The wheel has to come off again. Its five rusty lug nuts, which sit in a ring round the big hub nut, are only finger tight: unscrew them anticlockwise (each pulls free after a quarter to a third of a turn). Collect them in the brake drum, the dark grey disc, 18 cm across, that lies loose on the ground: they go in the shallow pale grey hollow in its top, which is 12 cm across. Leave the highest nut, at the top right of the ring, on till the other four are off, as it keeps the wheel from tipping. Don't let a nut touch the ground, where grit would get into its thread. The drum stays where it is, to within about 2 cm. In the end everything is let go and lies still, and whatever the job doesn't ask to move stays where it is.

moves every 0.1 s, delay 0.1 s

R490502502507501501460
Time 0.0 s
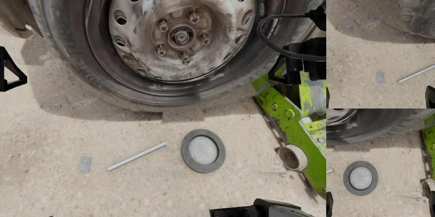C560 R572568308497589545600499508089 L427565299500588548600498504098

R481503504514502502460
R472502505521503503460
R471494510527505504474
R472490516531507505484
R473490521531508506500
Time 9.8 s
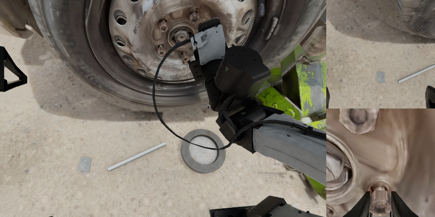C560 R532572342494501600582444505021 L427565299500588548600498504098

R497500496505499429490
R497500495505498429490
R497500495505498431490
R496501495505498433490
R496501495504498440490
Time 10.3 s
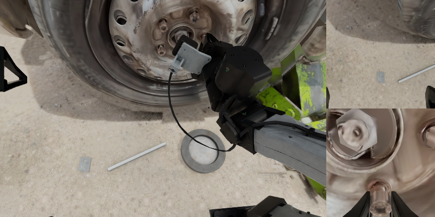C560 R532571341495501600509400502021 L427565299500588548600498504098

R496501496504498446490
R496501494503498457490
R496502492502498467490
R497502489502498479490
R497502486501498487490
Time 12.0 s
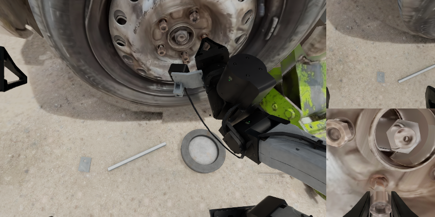C560 R531571337492501600461408498021 L427565299500588548600498504098

hold
hold
hold
hold
hold
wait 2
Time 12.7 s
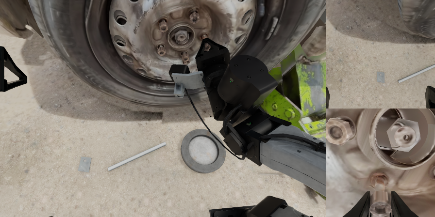C560 R531571337492501600461408498021 L427565299500588548600498504098

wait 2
R501505489494500503490
R502509478489500506490
R505524466482501511490
R510540461475503515490
R512561463469505515490
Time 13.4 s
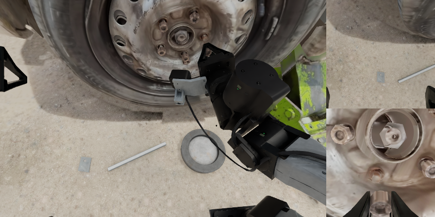C560 R531571327489509599470405505021 L427565299500588548600498504098

R514573465465506515490
R514578467464508515490
R514578467464509515490
R511576468465510516490
R510575469466510516490
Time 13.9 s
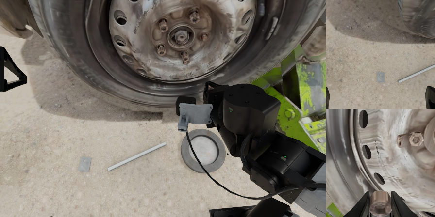C560 R536595315491543590489410542021 L427565299500588548600498504098

R509574470467512516490
R509573471467513515490
R510572473467515514490
R510571474467516514490
R509570475468517513490
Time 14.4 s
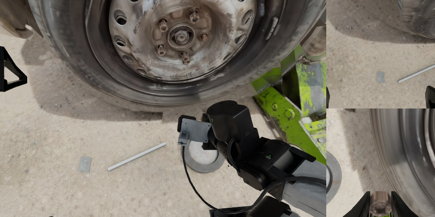C560 R539624305493575566512435575021 L427565299500588548600498504098

R507569476468517512490
R506567478469518511490
R504565481470518511490
R502563485472519510490
R500562487473520509490
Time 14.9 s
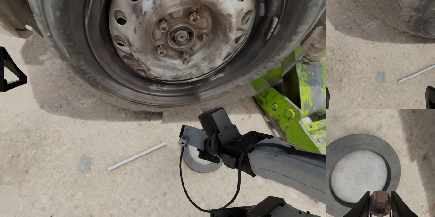C560 R543648297497593536532467589021 L427565299500588548600498504098

R497555493476519508490
R495546500480518507490
R493533505485515506490
R495527503488512505490
R497520499489509503490
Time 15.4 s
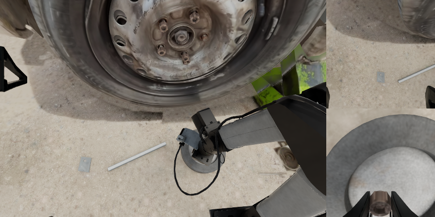C560 R542667296496599512551492586021 L427565299500588548600498504098

R500517496490508502490
R501513494491506501490
R502511493491505501490
R502509492492504500490
R503507492493504500490
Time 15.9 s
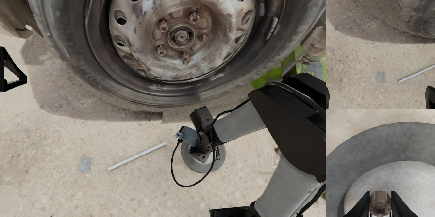C560 R542670297495599509554495584021 L427565299500588548600498504098

R503506490493503500490
R504506490493503500490
R504506490493503500490
R504506490493503500490
R504506489493502499490
R503506489493502499490
R503506489493502499490
R504506490493502499490
R504506490493502499490
R504506490493502499490
R504506489493502499490
R504506489493502499490
R504506489493502499490
R503506489493502499490
R504506489493502499490
R503505491494502500490
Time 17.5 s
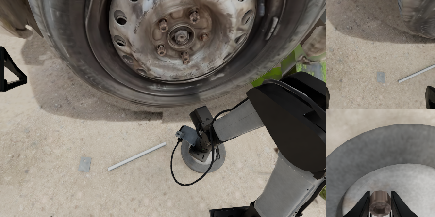C560 R542671297495600508555496583021 L427565299500588548600498504098

R503505491495502500490
R503505491495502500490
R503505490494502499490
R503505490494502499490
R503505490494502499490
R503505490495502499490
R503505491495501499490
R504505490494501499514
R504505490494501499512
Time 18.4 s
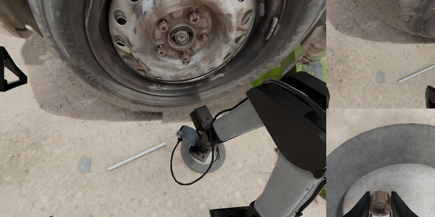C560 R541671298495600508556496583027 L427565299500588548600498504098

R503505490494501499510
R503505489494501500500
R503505489494501500500
R503505489494501499500
R504494487497503500500
R504482486499505500500
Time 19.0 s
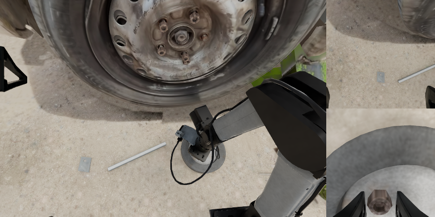C560 R542670297494599508556496583033 L427565299500588548600498504098

R503468486505509501500
R501459491511513502500
R499458493514515502500
R500460494515517502500
R501462496514518503500
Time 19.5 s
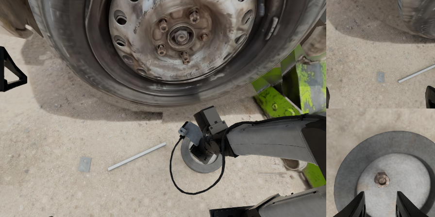C560 R539652296489595530567485573033 L427565299500588548600498504098

R502462499514519504500
R502463501514520504500
R502464502515520505500
R502465504515519505500
R503466506515519506500
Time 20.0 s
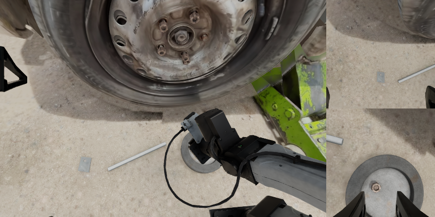C560 R535637299486584552579478557033 L427565299500588548600498504098

R502465509516519507500
R501463512517518508500
R499461515518518509500
R497458518519518510500
R494453523521517512500
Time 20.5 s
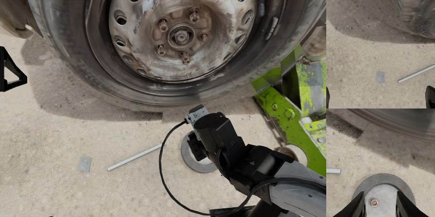C560 R533625301488571569589477539033 L427565299500588548600498504098

R492447527524516515500
R490443530525515517500
R489442530526514518500
R488441531526513518500
R487441532526513519500
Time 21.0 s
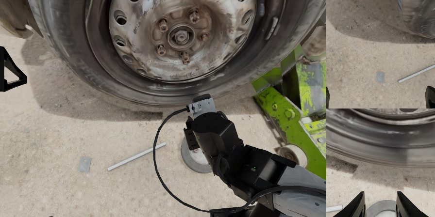C560 R528609310489548587597485520033 L427565299500588548600498504098

R487443533526512520500
R487443534526510521500
R487443536527509521500
R488442538528508522500
R491449537525507520500
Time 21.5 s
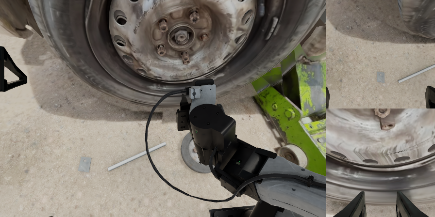C560 R522598320489526596599499511033 L427565299500588548600498504098

R495455533522506517500
R497461527519504515500
R498466522516503512500
R498472517513502510500
R498476515510501507500
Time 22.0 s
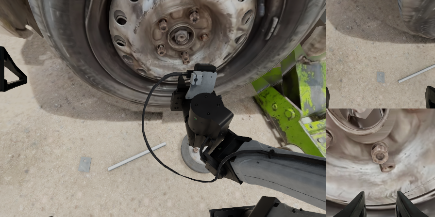C560 R521591329492508599599510507033 L427565299500588548600498504098

R498480514507501505500
R498484514505500504500
R498487514504500503500
R498490514504500502500
R498492511503500502500
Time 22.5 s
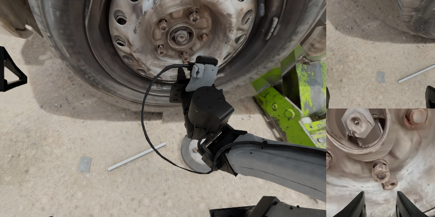C560 R521589333492504600599513507033 L427565299500588548600498504098

R498491508503500502500
R499490505503500502500
R500490505503501502500
R500490505503501502500
R500490505503501502500
R500490505503501502500
R500490505503501502500
R500491505503501502500
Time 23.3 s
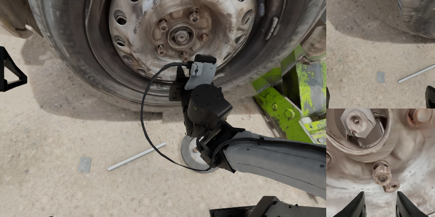C560 R520588334492504600599514507033 L427565299500588548600498504098

R501492504503501501500
R501496502
R501498502
hold
hold
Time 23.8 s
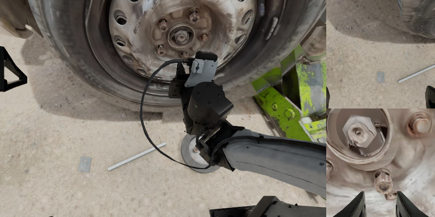C560 R520586335492502600599515507033 L427565299500588548600498504098

hold
R501499504
R501498506
R500498509
R498498510
R498499509
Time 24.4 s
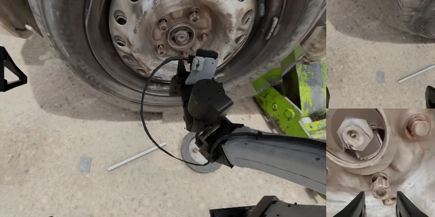C560 R521586337494501600599515506033 L427565299500588548600498504098

R498500508
R498500508
R498500507
R498500505
R498499504
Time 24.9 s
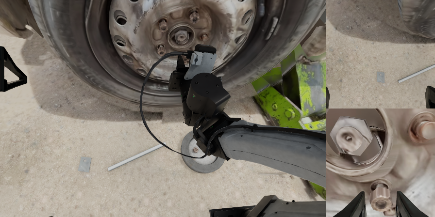C560 R520586340493501600599514506033 L427565299500588548600498504098

R498499503
R498500502
hold
hold
hold
R499500501500500500467
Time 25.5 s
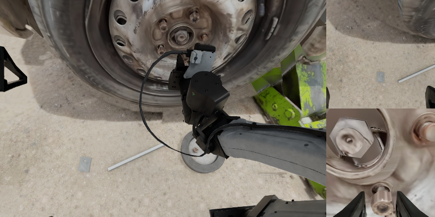C560 R520586341494501600599514506027 L427565299500588548600498504098

R499500501500500500467
R497499500500498501480
R497499500500498501480
R497500500500498501480
R497500500500498496490
R497499499501499491490
R497499499501498486490
R498500498501498481490
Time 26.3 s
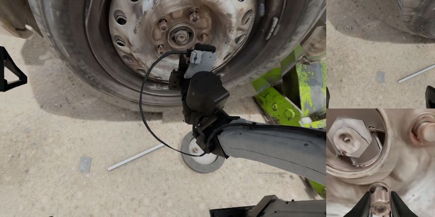C560 R521586341494502600599510506021 L427565299500588548600498504098

R498499498501498478490
R498499498502499476490
R498500497502499469490
R498500497503499462490
R498500497503499451490
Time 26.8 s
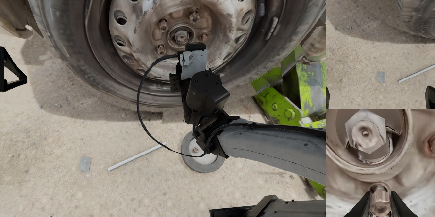C560 R521586341494501600596474506021 L427565299500588548600498504098

R499500497504499443490
R499500497505499436490
R499500497505499432490
R499500496505499431490
R499499496505499431490
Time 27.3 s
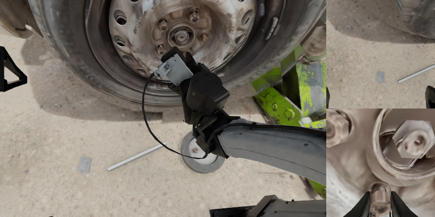C560 R521586341494501600551414504021 L427565299500588548600498504098

R499499495505499433490
R498500495504499435490
R497500496504498442490
R498500496503498448490
R497499494503497459490
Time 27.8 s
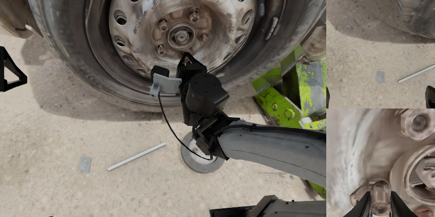C560 R521585340495501600488401500021 L427565299500588548600498504098

R498499492502497468490
R498500489501498479490
R499500487500498488490
R500500485500498494490
R501500486500499497490
